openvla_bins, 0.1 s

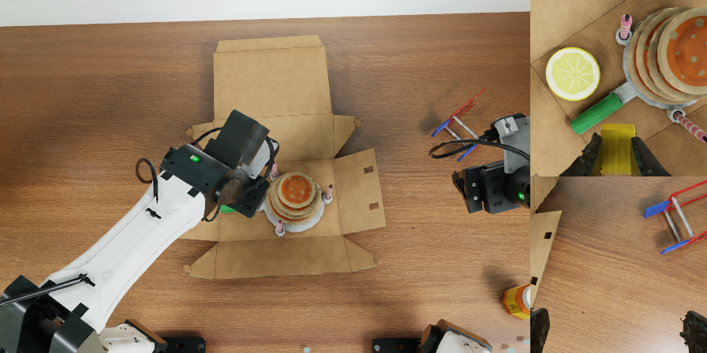R 346 -6 700, -13 -20 97, 96 -25 8, 82. L -33 23 784, 20 9 98, 86 47 -22, 19. Camera 867, -3 -36 -93

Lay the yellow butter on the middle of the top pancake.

128 128 128 128 128 128 222 134 126 128 128 129 133 41
